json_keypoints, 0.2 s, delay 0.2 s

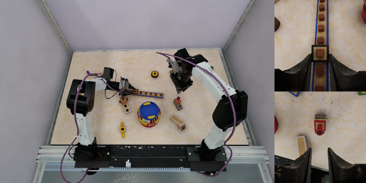R 313 -181 153, 17 11 -98, 44 -90 -2, 30. L 373 87 47, -4 -96 -27, -97 10 -23, 31. Camera -157 25 959, 50 4 -87, 1 -100 -4
{"right": {"points": [292.7, -193.5, 270.7, 302.5, -158.2, 153.8, 324.2, -203.0, 152.7]}, "left": {"points": [376.9, 202.4, 79.2, 348.2, 89.4, 41.3, 397.2, 84.4, 52.8]}}

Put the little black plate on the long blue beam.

{"right": {"points": [292.9, -193.4, 270.6, 302.5, -158.0, 153.6, 324.3, -203.2, 152.5]}, "left": {"points": [375.9, 202.2, 76.5, 352.6, 89.6, 37.2, 389.3, 85.6, 45.0]}}
